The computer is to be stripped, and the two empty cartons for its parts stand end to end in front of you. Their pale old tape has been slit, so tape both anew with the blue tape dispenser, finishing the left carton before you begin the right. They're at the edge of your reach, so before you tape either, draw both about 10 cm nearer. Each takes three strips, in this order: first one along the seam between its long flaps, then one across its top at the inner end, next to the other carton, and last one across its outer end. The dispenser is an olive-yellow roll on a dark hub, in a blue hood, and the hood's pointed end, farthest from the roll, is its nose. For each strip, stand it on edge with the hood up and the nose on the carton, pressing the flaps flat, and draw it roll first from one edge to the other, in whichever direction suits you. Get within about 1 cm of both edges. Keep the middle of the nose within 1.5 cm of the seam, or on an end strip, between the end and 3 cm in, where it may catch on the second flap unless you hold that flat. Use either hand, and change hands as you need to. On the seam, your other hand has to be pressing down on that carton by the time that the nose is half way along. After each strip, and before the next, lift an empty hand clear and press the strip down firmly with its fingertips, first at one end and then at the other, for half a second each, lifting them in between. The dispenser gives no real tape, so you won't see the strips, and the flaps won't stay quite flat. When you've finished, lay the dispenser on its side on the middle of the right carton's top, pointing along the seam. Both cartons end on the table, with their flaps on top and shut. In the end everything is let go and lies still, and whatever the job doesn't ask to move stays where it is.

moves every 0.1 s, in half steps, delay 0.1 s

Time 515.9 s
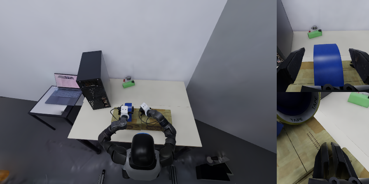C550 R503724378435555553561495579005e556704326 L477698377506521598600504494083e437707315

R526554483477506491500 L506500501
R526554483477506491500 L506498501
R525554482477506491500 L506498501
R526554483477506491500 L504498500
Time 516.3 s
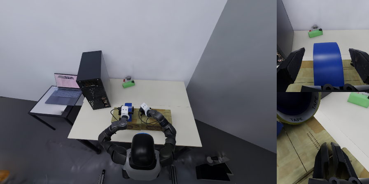C550 R503724378436555553561495579005e556704326 L478698377505521598600504494083e437707315

R526554483477506491500 L503498502
R526554483477506491500
R526554483477506491500
R525554482477506491500
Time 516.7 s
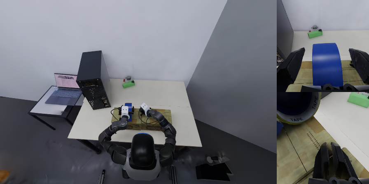C550 R503724378436555553561495579005e556703326 L478698377506520598600504494083e438707316

R525554482477506491500
R513522494477506491500 L498514511488496500500
R499488506477506491500 L498528522478490501500
R499460506480506495500 L500544528468488502500
R502436504487506502500 L500554528466488503500
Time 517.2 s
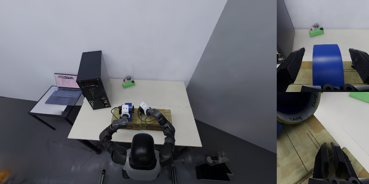C550 R503721378441565549562497579005e554700328 L478701381500530595600504499083e440706319

R503442455495496509500 L498552531470492503500
R500468405498488511500 L499548534476498502500
R495482370500478512500 L500532528485500503500
R491476362505474512500 L501516522495500501500
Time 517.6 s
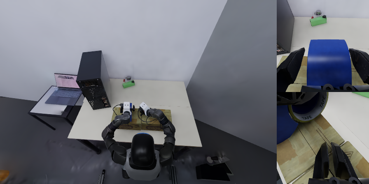C550 R504719366438565544558500582005e555700327 L478709385497542590600505501083e443705322

R495492397506484510500e530536476 L502504517
R498516429502490508500 L501500514
R494528466500496507500 L501498510
R494532487 L502498504e513512505
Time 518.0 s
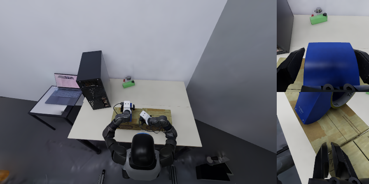C550 R503722351433562539550500586005e560708322 L478709388497543590600505502083e445705323

R506536497e529516475 Le515514506
R516540496e543512467
R518538492 L493494500500500500460
R516532496494504494500 L496496500500500500460
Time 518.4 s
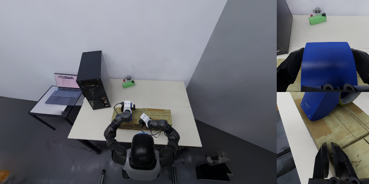C550 R502724351428555542550499587005e564711319 L478710388497543590600505501070e446706323

R516532496489504491500 L500498500500502500460
R517532494489504491500 L500496500500500500473
R517532494489504491500 L500498500500500500473
R519532495489504491500 L500498500501500498473
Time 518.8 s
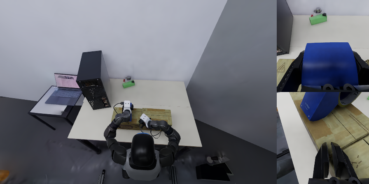C550 R502724351428555543550498586005e564711318 L478710388497543590600506501058e446706323

R519532495489504491500 L503496499
R519532495489504491500
R519532495486504492500
R519532495486504492500
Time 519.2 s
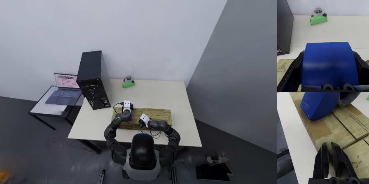C550 R502724351428555543550498586005e564711319 L478709388497543590600505501058e446706323

R519532495486504492500
R519532495488502493500
R519532495489502491500
R519530495489504491500
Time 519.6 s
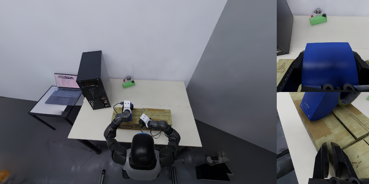C550 R502724351428555543550498586005e564711319 L478709388497542591600505501058e446706323

R519532495487504490500
R517532494486504492500
R519532495487504490500
R519530495488504493500
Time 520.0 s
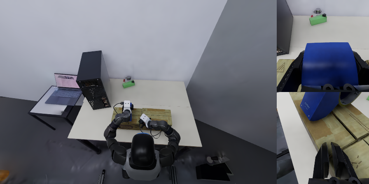C550 R502724351428555543550498586005e564711319 L478709388497542591600505501058e446706323

R511510502488502493500 L500476500
R502486508488502493500 L500448500
R503460506486502492500 L461444491513502501490
R504432505489504498500e502428524 L417460479528502500490
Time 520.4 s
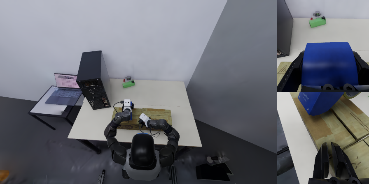C550 R502721352433562541550497587005e561705323 L475703387499539592600504500058e442705320

R483442537503504499500e487432527 L392464471539504500490
R463472571511506493500 L399446471549506499490e434534408
R445496598519506488500 L396432471552506498490e449532405
R452498613525510485500 L392430471554504499490
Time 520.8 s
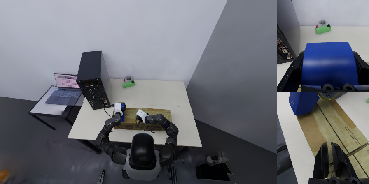C550 R496716360435563544548489587005e556697327 L460701383503523597600502496058e433709308

R470516591517510491500 L408454471541500501490
R484532567508510498500 L437484470527498502490
R498538538501508503500 L470500480514500504490
R499536521500504504500 L486506492508500502490
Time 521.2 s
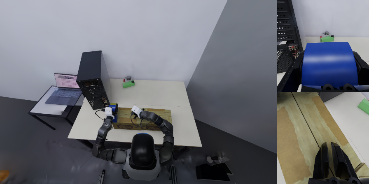C550 R491723371440563550549480585005e550697329 L447699378503507600600501497058e430714295

R510540506501504505500 L495508497
R518548492 L496516495
R520546489496504500500 L496516495
R521540492490504494500 L495518497495498504490
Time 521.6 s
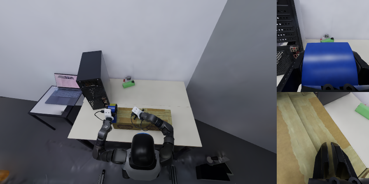C550 R490724372436554555551476583005e551700328 L447698378504502600600501496058e430716293

R523540493484504491500 L496520500494498503490
R523540493483506493500 L496520500494498503490
R523540493483506493500 L494520499494498503490
R522540494483506493500 L494520499494498503490
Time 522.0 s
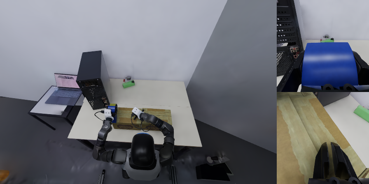C550 R490724372436554555550475583005e551701328 L447698378504502600600502496058e430716292

R522540494483506493500 L495520501492498502490
R523540493483506493500 L495520501492498502490
R523540493483504493500 L495520501492498502490
R523540493483504493500 L496518500495498501490
R522540494483506493500 L496514511
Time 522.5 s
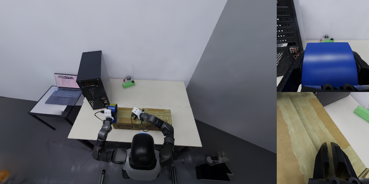C550 R490724372436554555550475583004e551701328 L447698378504502600600502496058e431716293

R522540494483506493500 L497508524497498501490
R523540493483506493500 L499506541502498501490
R523540493483506493500 L500504551504498500490
R523540493483506493500 L500506563506498501490
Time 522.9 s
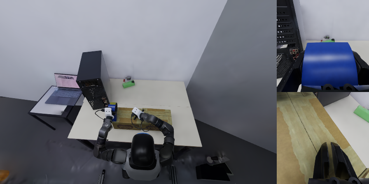C550 R490724372436554555550475583004e551701328 L447698385503499600600502497058e432716299

R522540494483506493500 L503506569
R524540495483506493500 L504508576502500501490
R523540493483506493500 L504510579
R523538493483506493500 L503506581502500501490
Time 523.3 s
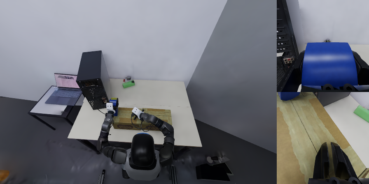C550 R490724372436554555550475583004e551701328 L448697396503497600600501497058e436715307

R523540493483506493500 L505506575
R524540495483506493500 L504510553
R522540494483506493500 L502512543
R523540493483506493500 L505510538501500503490
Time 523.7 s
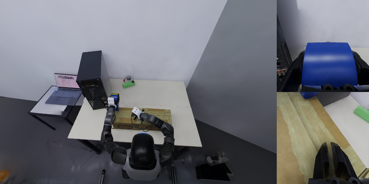C550 R490724372436554555550475583004e551701328 L448697408502495600600501498058e441712316

R523538493483506493500 L505510538
R523540493483506493500 L508506530e521490524
R523540493483506493500 L505502531
R523540493483506493500 L507502520
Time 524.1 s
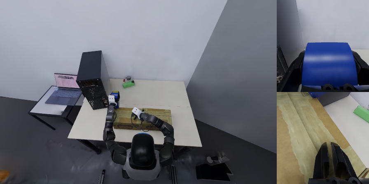C550 R490724372436554555550475583004e551701328 L448697412502495600600501498058e444710320

R523540493483506493500 L506500517
R522540494483506493500 L508500518501502503490
R522540494483504493500 L510498518
R523540493483504493500 L510498518
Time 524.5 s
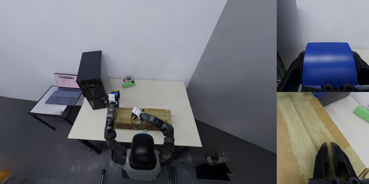C550 R490724372436554555551475583004e551701328 L448698415501496600600501499058e446709322

R523540493483504493500 L510496511
R523538493483506493500 L509498505
R523540493483506493500 L511486502505504503490
R522540494483506493500 L509484501506504501490
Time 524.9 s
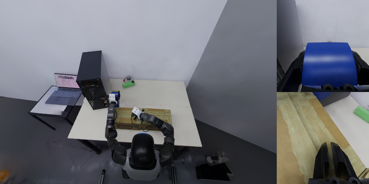C550 R490724372436554555550475583004e552701328 L448700416501498600600501499058e447708323

R522540494483506493500 L500500500500500500490
R523540493483506493500 L500500500
R523538493483506493500 L502496501
R523540493483506493500 L504490500
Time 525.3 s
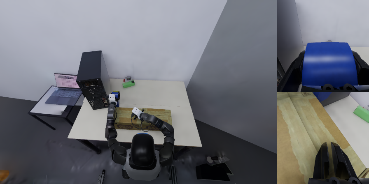C550 R490724372436554555550475583004e552701328 L447702416501499600600501499058e447708323

R523540493482506492500 L504488500
R522540494482506492500 L506486501
R523540493482506492500 L506486501
R523540493482504494500 L506486501
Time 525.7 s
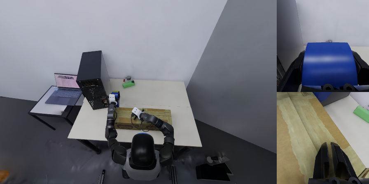C550 R490724372436554555550475583004e551701328 L447702416501500600600501499058e447708323

R523540493482504494500 L504486500
R523538493483506493500 L504486500
R522540494483506493500 L503488499
R522540494483506493500 L501490498
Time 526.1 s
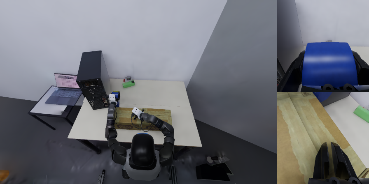C550 R490724372436554555550475583004e552701328 L448702416502499600600502498058e447708323

R522538494483506493500 L501492498
R523540493483506493500
R523540493483506493500
R522538494483506493500
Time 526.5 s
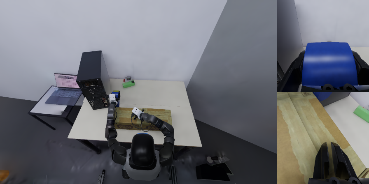C550 R490724372436554555550475583004e550699329 L448700416502498600600502498058e446707323

R522540494483506493500
R513514501483506493500 L499468495
R504490509483506493500 L497434489
R507464509482506494500 L535434460496516500490
R509434508488506500500 L572458433493532500490
R552432491525490489540 L607476421492544502490
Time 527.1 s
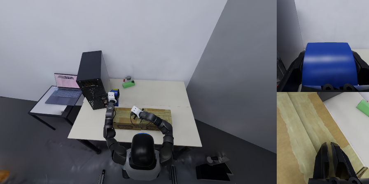C550 R490721372441563551549477584004e552695328 L452691411508500600600503492058e444705322

R598450476557474473540 L617480423493546500490
R617462462579460456540 L622484435498546499490
R594460451583452449523 L621492444501544498490
R577452455581450441510 L623496452504542498490
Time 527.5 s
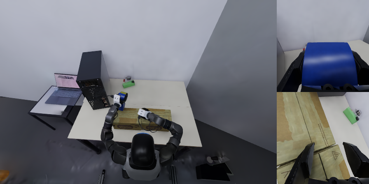C550 R512715368445555563524438575058e568689320 L473687398535501594594505465058e442707319

R574450458580452436500 L629502455502542497490
R570448460580454431500 L630504456502542497490
R572446461581454429500 L629500458504542498490
R560452466580454427500 L628500457505542499490
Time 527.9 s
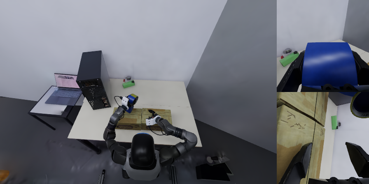C550 R529705362448545572469411533060e582681301 L499687389560498580580505440058e447709322

R552462468579456426500 L627500458505542499490
R523474476580458424500 L627498458506542497490
R506484482581462422500 L626500460505540499490
R483488490582464423500 L624502464504538498490
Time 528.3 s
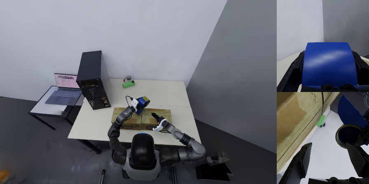C550 R532701358445536575434426488060e585678290 L520685381577495563563507423058e454709326

R482488494585468422500 L621504464503538499490
R489484503559482451500 L577504480501524498490
R500484507532494477500 L533506496500510500490
R506486510512502495500 L503504506
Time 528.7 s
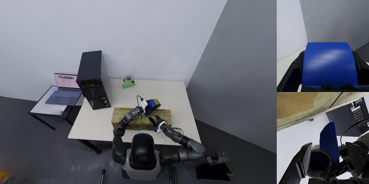C550 R529699356444528578419460456060e585679290 L535686375587494549549509413058e461708329

R508488510507504500500 L502500504
R508490510504504500500 L501498505
R508490510 L500498504
R508490510
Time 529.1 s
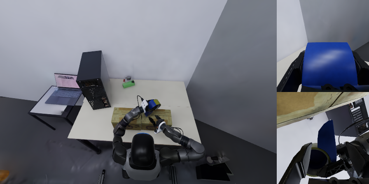C550 R528699356444527578419461455060e585679291 L535686376587494548549509413058e462708329

R507494509
R504496505
hold
hold
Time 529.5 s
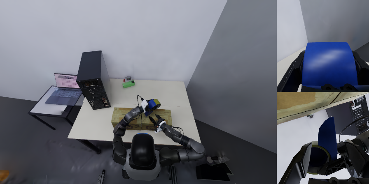C550 R529698357445526579419462455060e585679292 L535686376587494549549508413058e462708329

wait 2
R488502521502502497500
R476504541505504496500
R462508561505504496500
R461510570505504496500
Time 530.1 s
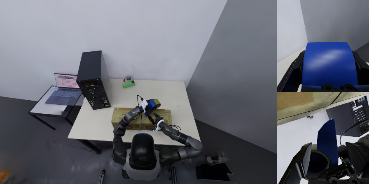C550 R524700364445527579418463456060e583683300 L535686376587493549549508413058e462708329

R470508559
R484508544
R496500523
R495496509
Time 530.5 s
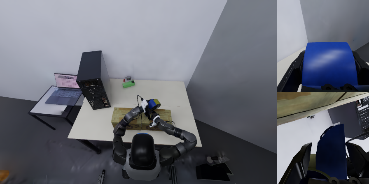C550 R521702370447527580417463458060e580686308 L535686376587493549549508413058e462708329

R496492502504498500461
R496492500504498500461
R497492501503500499474
R499494502503500499476
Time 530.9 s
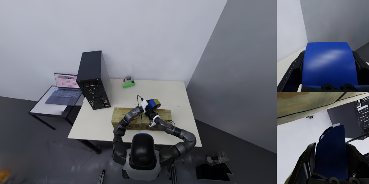C550 R520702370446527580418464456045e580686308 L535686376587493549549508413058e462708329

R499494502503500499476
R499496502503500499476
R499496502
hold
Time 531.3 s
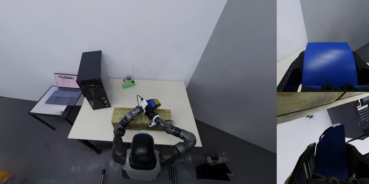C550 R520701370446526580418464456045e580686308 L535685376587493549549508413058e462708329

hold
hold
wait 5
L503502499500500500519
L503502499500500500519
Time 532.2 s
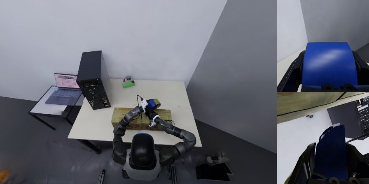C550 R520701371447527581417465457045e580686308 L535686376587493549549508413060e462708329

L503500499500500500515
R498498496
R498498496
hold
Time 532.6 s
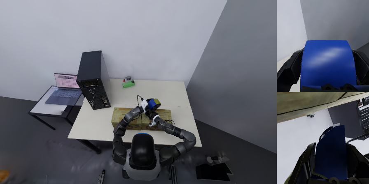C550 R520701371447526581417465457045e580686308 L535686376587494549549508413075e461709328

hold
L468500483
L438502468
L410496452
L405484444
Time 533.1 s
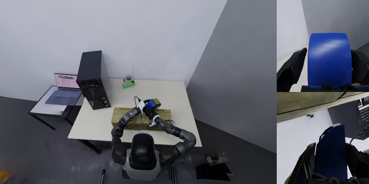C550 R520701371447526581417465457045e580686308 L526687372586494550550509414075e454710325

L397500465493492508460
L393520485484480519460
L390538502478472526460
L387544507474470529464
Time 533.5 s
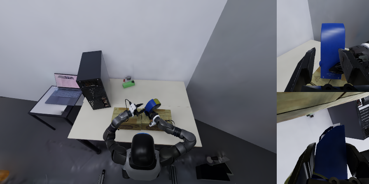C550 R520701371447526581417465457045e580687309 L507690369581506558558509419031e441708318

R496506500496514502490 L385548511472470528477
R488510500494528503490 L382548512472468528492
R483512497492536505490 L382550519472466523500
R486512496494538503490 L382550523472466520500
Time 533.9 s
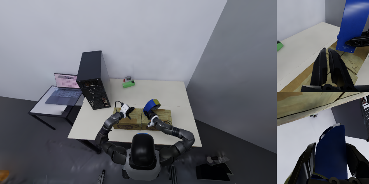C550 R518702370457528586413462468045e576689313 L487698371566529570570510430004e433703311

R489512498495540501490 L386554533473464514500
R488512497495540501490 L385556541472460512500
R489510498496540500490 L384560548472458512500
R494510499496542500490 L382564547471458511500
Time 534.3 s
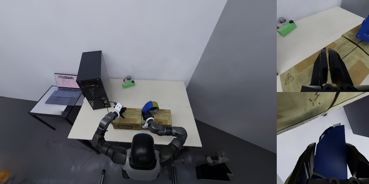C550 R514705368479533592409460493045e567694322 L467709378546546576584505446004e430699308

R501506503498528499490 L379566547471456511500
R503502502501514498490 L379566547471456511500
R510500503504506498490 L404566534479470508500
L431568519485484505500
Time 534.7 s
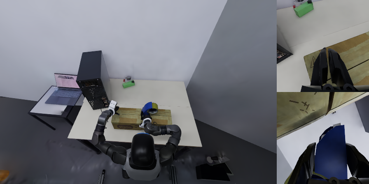C550 R514705368488533593408460503045e562696325 L452717384529558576593503462004e431698310

L460560509494494503500
L476552505
L482564483
L481578466
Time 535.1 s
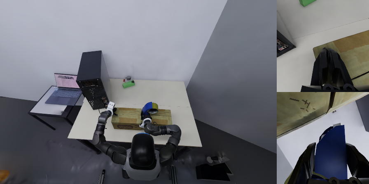C550 R514705368488532594408460502045e562696325 L449725386529557577593504463004e431701308

L484570465495496501500
L484560472486494501500e498524480
L484562472476494502500
L482562471476494502500
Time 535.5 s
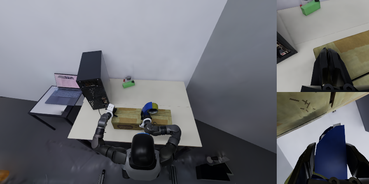C550 R514705368488532594408461502045e562696325 L449725386529549582593507463004e429704305

L482564471475494504500
L484562472476494502500
L484562472474494501500
L482564471474494501500
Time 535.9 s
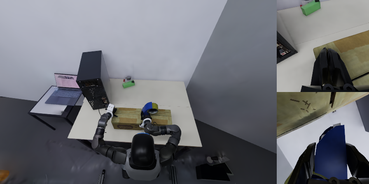C550 R514705368488532594408461502045e562696325 L449725386529549582593507463004e430704306

L482564471474494501500
L482564471473494503500
L484562472474494501500
L482564471473494503500
L485530489474494501500
L490494508473494503500
L491470504476496502500
L485444498487496502500
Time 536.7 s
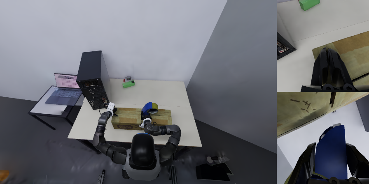C550 R514705368488532594408461502045e562696325 L450721387529558577593504463004e430701308

L478464459495492501500
L477490429497488501500
L489496408502492497500
L502472410512494495500
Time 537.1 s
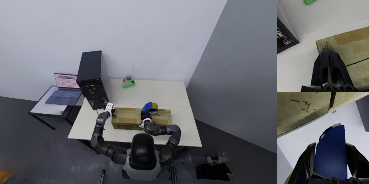C550 R514705368488532594408461502045e562696325 L446722376524562575595503468004e428700303

L498466413515494495500
L498464413516494496500
L496484435513496498500
L495506453509498501500
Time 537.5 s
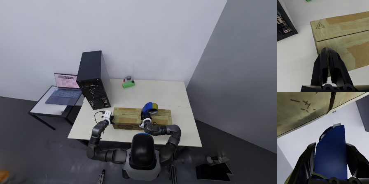C550 R514705368488532594408461502045e562696325 L446721361523557579596501471004e426706289

L493526477505498503500
L489536491
L489556484
L490580469
